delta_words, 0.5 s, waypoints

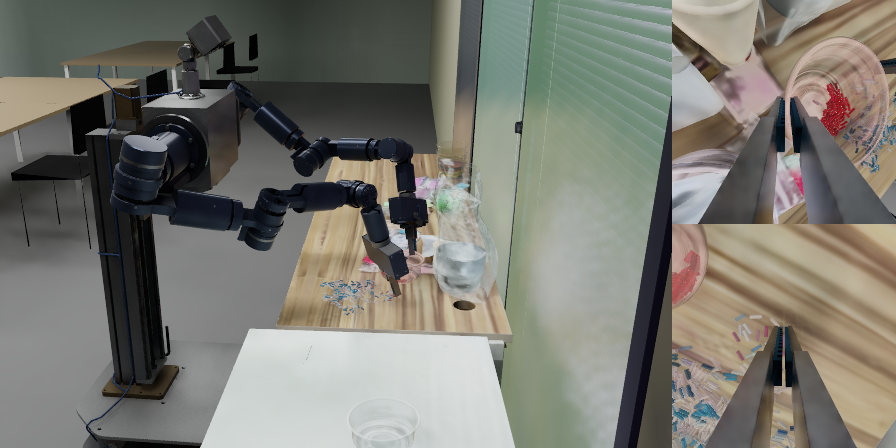R 167 826 1727, 29 95 13, 40 0 -92, 3. L 232 789 1925, 9 89 -44, -58 -32 -75, 5. Camera 854, 0 34 94, 100 0 0

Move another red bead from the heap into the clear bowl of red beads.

R right 16 up 52 away 49 tipaway 3 tipright 14 close 2 L tipaway 0 close 5
